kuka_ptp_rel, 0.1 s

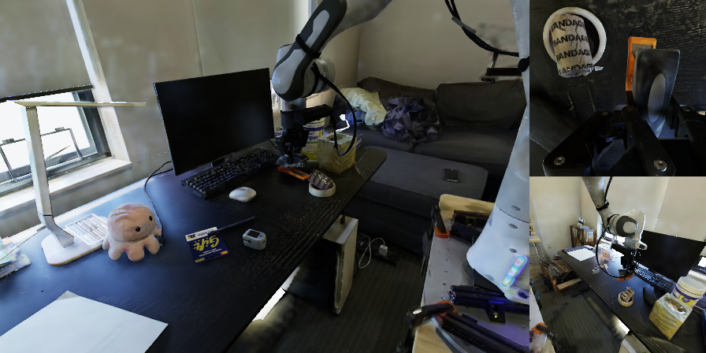R joints -7 22 -9 -119 5 140 -2, 566 -156 143, -2 0 -100, 26 97 -1, 32. Camera 162 615 506, 51 -74 -44, -84 -54 -5

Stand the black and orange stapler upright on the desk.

PTP_REL {A1 1.86, A2 -1.19, A3 -0.61, A4 -2.34, A5 0.09, A6 1.25, A7 7.54}
GRIP(0.1)
